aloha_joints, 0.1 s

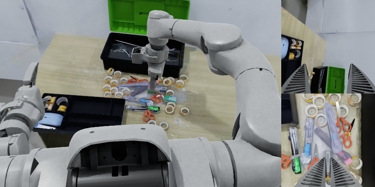R joints 1 -17 -107 -57 32 -51 59, 605 -127 34, 2 3 -100, 96 -28 1, 10. L joints 126 -12 -10 -167 -96 12 56, 440 266 277, 93 3 -36, 36 2 93, 119. Camera -169 -13 903, 65 -5 -76, -8 -100 0
[2.198, -0.204, -0.172, -2.909, -1.674, 0.203, 0.970, 0.99, 0.021, -0.294, -1.861, -0.987, 0.559, -0.890, 1.030, 0.08]

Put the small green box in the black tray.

[2.198, -0.204, -0.172, -2.909, -1.674, 0.203, 0.970, 0.99, 0.043, -0.308, -1.862, -1.017, 0.562, -0.905, 1.038, 0.08]
